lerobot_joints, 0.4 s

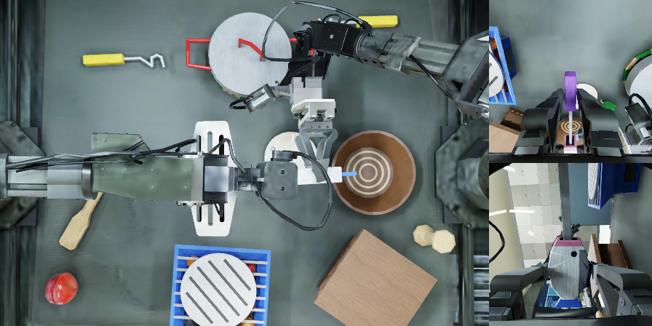R joints -33 30 16 67 111 -49, 0 -120 159, -100 3 0, 0 -4 -100, 51. L joints -1 13 -6 0 76 -2, -3 35 167, 0 -11 -99, 100 0 0, 16. Camera -2 -3 844, 3 -1 -100, 0 -100 1
{"right_j1.pos": -33.0, "right_j2.pos": 30.1, "right_j3.pos": 15.8, "right_j4.pos": 67.3, "right_j5.pos": 110.6, "right_j6.pos": -48.6, "right_grip.pos": 80, "left_j1.pos": -0.7, "left_j2.pos": 12.7, "left_j3.pos": -5.7, "left_j4.pos": -0.2, "left_j5.pos": 75.7, "left_j6.pos": -1.7, "left_grip.pos": 25}

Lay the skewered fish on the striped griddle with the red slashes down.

{"right_j1.pos": -33.0, "right_j2.pos": 30.0, "right_j3.pos": 15.5, "right_j4.pos": 68.6, "right_j5.pos": 109.8, "right_j6.pos": -48.3, "right_grip.pos": 15, "left_j1.pos": -0.5, "left_j2.pos": 15.0, "left_j3.pos": -10.4, "left_j4.pos": -0.5, "left_j5.pos": 74.9, "left_j6.pos": -1.6, "left_grip.pos": 0}
